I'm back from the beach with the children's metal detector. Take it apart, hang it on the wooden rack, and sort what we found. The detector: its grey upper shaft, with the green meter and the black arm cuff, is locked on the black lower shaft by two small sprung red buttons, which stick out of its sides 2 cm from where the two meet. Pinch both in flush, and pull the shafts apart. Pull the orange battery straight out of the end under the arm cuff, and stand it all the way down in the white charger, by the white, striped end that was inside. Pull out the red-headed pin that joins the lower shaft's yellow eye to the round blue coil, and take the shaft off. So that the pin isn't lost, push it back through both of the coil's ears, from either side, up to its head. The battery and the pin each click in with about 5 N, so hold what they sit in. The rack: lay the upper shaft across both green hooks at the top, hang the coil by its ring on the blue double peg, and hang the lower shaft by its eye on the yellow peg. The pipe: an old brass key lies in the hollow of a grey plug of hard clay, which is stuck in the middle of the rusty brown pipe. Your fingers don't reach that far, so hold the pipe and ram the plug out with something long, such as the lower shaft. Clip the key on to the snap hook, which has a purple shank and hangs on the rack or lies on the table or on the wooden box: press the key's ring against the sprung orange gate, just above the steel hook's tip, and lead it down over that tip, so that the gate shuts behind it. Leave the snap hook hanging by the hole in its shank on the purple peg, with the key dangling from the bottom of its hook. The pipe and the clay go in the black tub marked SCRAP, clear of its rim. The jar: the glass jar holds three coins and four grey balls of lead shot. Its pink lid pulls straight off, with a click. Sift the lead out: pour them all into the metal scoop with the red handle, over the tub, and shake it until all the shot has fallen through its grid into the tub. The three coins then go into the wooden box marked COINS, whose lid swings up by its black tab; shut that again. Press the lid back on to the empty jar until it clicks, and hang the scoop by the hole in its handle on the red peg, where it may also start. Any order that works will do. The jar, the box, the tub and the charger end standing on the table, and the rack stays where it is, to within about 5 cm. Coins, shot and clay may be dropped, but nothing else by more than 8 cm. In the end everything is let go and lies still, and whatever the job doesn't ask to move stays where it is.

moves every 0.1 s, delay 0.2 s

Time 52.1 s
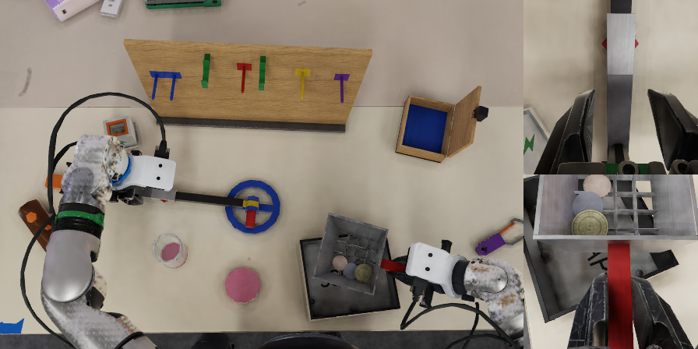C573 R557724284431567528534495594015e595683226 L455730312522598500490502401042e444678265

R513502547499530517490 L576467473513506457509
R514504547498530517490 L569474463512503459513
R514504548497529516490 L563480455511501460509
R514504548496529516490 L550492446508494465513
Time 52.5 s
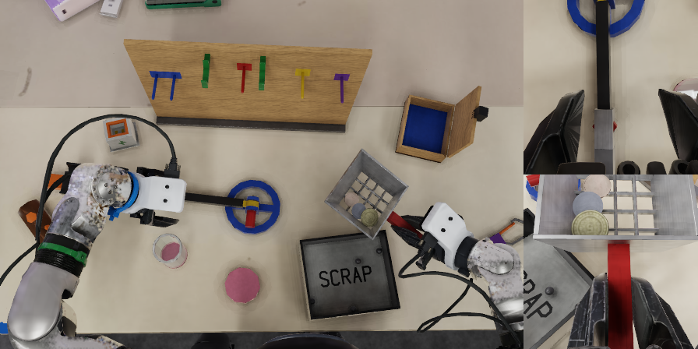C573 R560723302434551555565503576015e592691231 L477723302562578509490520402058e437677253

R514504549495528516490 L542500442505489468509
R511504540495523513490 L529504452501486476507
R508503532495518509490 L520505464499487482500
R505502527496514507490 L513509471496487487500
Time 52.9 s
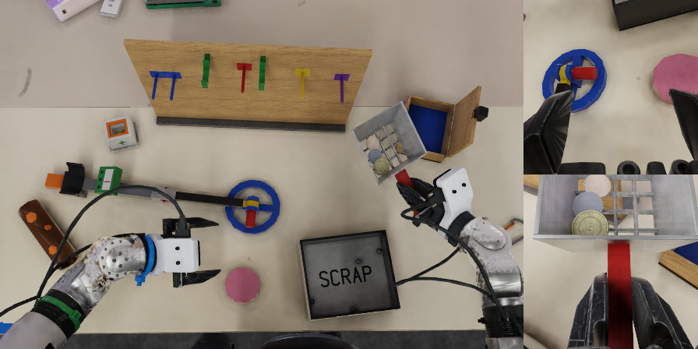C573 R564724319447542573584520550015e588699239 L490725283583551523511525404071e433677240

R503500528497513507490 L510513470494487488500
R500499527498511506490 L506518474491484489500
R496498526498510505490 L501522480489482490500
R493497526499509505490 L496526484488480491500
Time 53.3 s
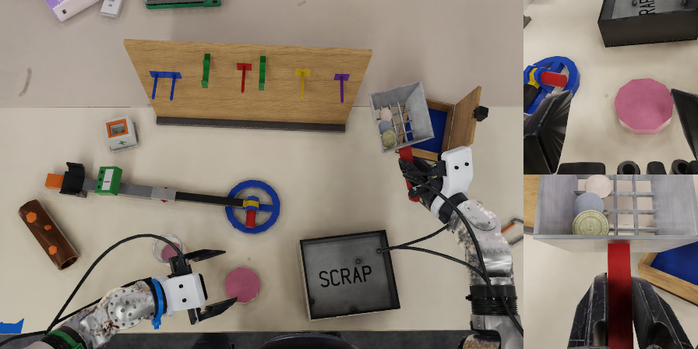C573 R565726328456542579589530534015e583702246 L493729274584541535531517406072e433680234

R492497526499508505490 L494529484487479491500
R494499520505506510490 L496520487490486494500
R495500514510505515490 L499510490494493497500
R497499510516504518490 L501503493497498499500
